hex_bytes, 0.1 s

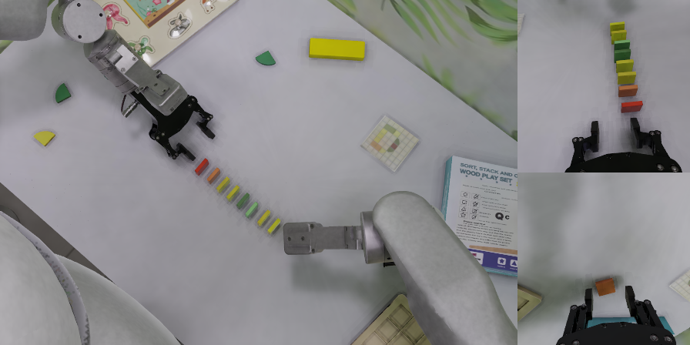R 190 960 123, 12 99 12, -9 -11 99, 40. L -99 982 274, 60 63 -50, -65 0 -76, 40. Camera 1004, 0 98 22, 100 0 0

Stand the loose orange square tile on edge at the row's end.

7F17FE82281D7977AB6E9800800800800800800708
